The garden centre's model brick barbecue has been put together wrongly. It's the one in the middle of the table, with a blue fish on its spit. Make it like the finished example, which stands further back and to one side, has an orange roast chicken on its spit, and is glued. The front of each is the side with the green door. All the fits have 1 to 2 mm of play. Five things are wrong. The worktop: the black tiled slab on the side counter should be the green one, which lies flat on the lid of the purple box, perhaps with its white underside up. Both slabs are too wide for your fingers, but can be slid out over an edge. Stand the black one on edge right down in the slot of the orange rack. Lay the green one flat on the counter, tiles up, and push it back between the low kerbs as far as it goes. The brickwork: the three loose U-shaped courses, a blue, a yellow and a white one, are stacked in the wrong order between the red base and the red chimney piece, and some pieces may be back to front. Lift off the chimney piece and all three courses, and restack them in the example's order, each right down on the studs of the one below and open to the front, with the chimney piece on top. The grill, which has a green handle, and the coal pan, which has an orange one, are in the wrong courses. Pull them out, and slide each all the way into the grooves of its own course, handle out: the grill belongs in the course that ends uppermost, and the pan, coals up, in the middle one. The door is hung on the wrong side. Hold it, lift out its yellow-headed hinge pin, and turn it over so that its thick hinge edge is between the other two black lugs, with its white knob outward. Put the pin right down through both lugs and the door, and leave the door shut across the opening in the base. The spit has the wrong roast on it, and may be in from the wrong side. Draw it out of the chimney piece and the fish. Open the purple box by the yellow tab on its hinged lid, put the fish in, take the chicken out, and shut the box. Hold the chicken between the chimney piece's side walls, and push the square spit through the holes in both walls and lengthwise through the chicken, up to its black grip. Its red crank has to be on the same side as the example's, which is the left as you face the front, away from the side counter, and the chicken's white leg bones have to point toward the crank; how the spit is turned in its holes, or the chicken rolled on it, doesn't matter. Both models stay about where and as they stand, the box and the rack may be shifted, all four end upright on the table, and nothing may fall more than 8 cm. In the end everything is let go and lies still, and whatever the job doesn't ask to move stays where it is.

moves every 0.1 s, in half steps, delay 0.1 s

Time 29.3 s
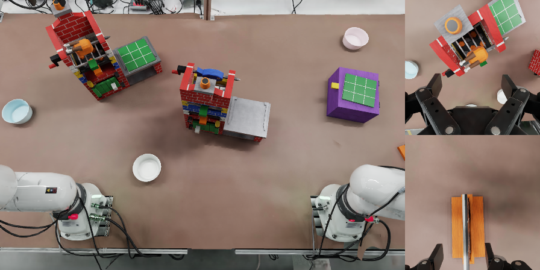C571 R739723314502598480405496468058e653595268 L385645405504600500600496493088e377596288

R475488584502478502500
R465496612502470506500
R455502640502462508500
R453510656500458510500
R449516662496454510500
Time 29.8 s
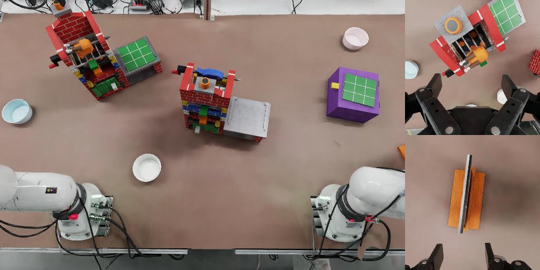C571 R730721332501599485412494452058e652595271 L385645405504600500600496493088e377596288

R447520662494454510500
R437522658494454510500
R429522655494454510500
R417520647496454510500
R409518641496456510500
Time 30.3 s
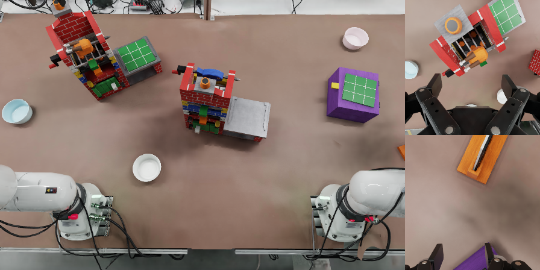C571 R713724362497599485432487428058e652597287 L385645405504600500600496493088e377596288

R403516631496458508500
R401514625496460508500
R411514609496464508500
R423512597496468508500
R443512578496474506500
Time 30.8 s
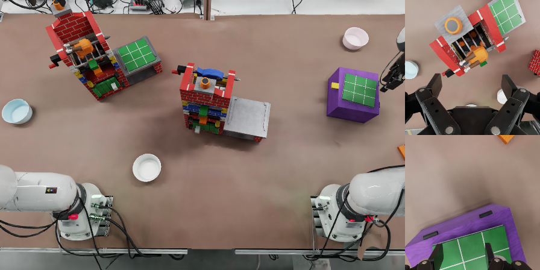C571 R691726385495598483455483412058e649601300 L385645405504600500600496493088e377596288

R456510566498480504500
R470508552498486502500
R478506542498488502500
R486510532498492502500
R490514526498494500500
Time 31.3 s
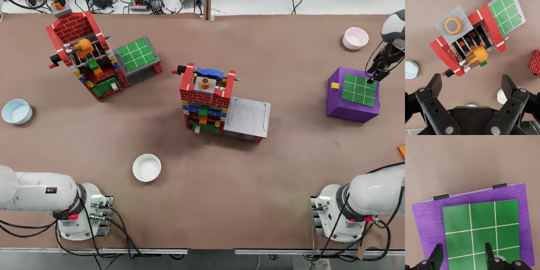C571 R680728395494598482468481407058e647604306 L385645405504600500600496493088e377596288

R496526518
R500536512
R504538510
R508538512
R510532514
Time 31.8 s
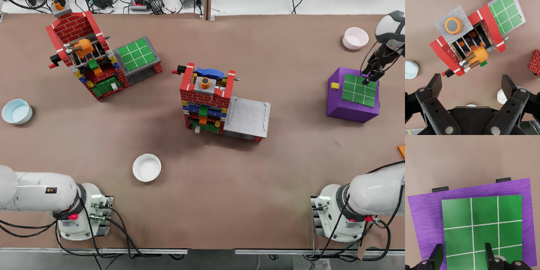C571 R678732395493598480470479407058e647606309 L385645405504600500600496493088e377596288

R510528512
R508524512
R508520510
R508516510
R508514510
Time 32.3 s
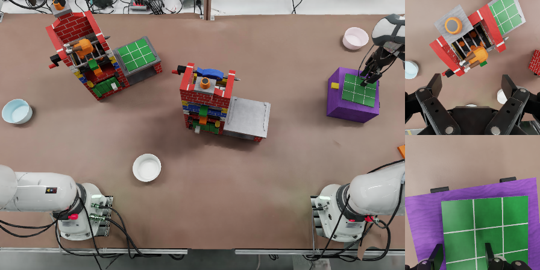C571 R678735395493598479470478407058e647607311 L385645405504600500600496493088e377596288

R506512510
R506510510
R506510510
R506510510
R506510506
R504508504
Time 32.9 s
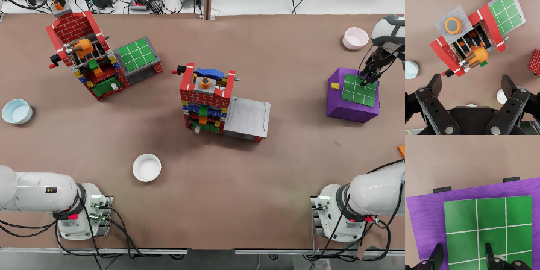C571 R679736396494598481470480407058e647607311 L385645405504600500600496493088e377596288

R504504500
hold
hold
hold
hold
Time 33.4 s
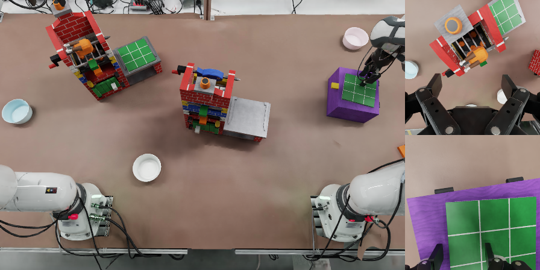C571 R679737396494598481470480407058e647608312 L385645405504600500600496493088e377596288

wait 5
R496498492
R492498484
R488500470
R484498458
R480494444
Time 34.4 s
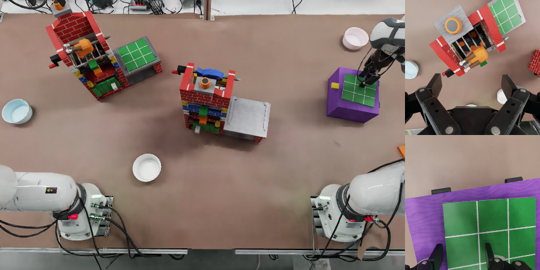C571 R679738395494598481470480407058e647607311 L385645405504600500600496493088e377596288

R475494428
R471492420
R471492416
R473494420
R477494426
